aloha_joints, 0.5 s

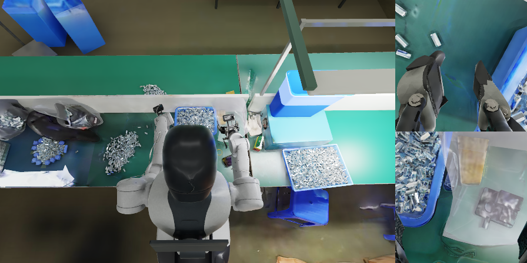R joints -89 -80 92 -125 -76 -3 63, 457 -230 189, 80 15 -59, 17 -99 -2, 121. L joints 59 -100 -86 -82 96 30 -78, 534 177 91, 43 6 -90, 41 -90 13, 27. Camera -45 -31 1319, 37 0 -93, -1 -100 0
[1.023, -1.751, -1.505, -1.431, 1.683, 0.525, -1.362, 0.22, -1.551, -1.395, 1.599, -2.190, -1.331, -0.060, 1.107, 1.00]

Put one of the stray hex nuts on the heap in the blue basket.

[0.908, -1.731, -1.557, -1.204, 1.656, 0.674, -1.350, 0.23, -1.551, -1.395, 1.599, -2.190, -1.331, -0.060, 1.107, 1.00]
